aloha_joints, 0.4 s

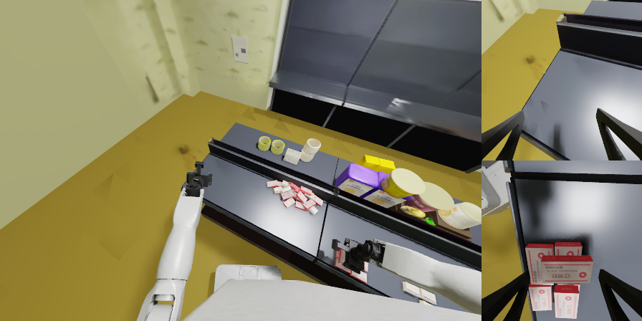R joints -4 -74 67 95 -19 -29 18, 222 -464 53, 0 2 -100, 91 -42 0, 84. L joints -4 8 0 -88 0 32 0, 605 295 177, 79 7 -61, -2 -99 -14, 89. Torso joints -76. Base. Camera 158 60 955, 58 1 -82, 2 -100 0
[-0.077, 0.142, 0.001, -1.539, -0.004, 0.557, 0.007, 0.99, -0.070, -1.295, 1.164, 1.664, -0.325, -0.506, 0.313, 0.93, -0.076, 0.000, 0.000, 0.000]

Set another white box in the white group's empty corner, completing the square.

[-0.077, 0.142, 0.001, -1.539, -0.004, 0.557, 0.007, 0.99, -0.069, -1.362, 1.155, 1.738, -0.350, -0.527, 0.309, 0.94, -0.076, 0.000, 0.000, 0.001]
